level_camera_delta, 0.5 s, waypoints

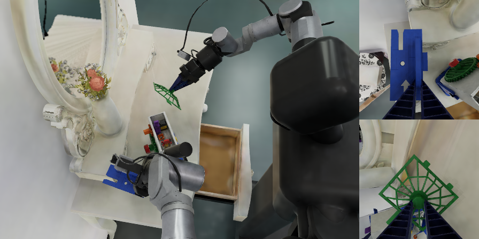R -28 1001 713, -78 53 -32, 44 84 32, 22. L -129 903 302, -46 84 27, 34 -11 94, 10. Camera 1124, 0 87 49, 100 0 0

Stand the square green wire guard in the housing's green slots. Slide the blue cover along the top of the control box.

R557497393440524516478 L588458508493564504490
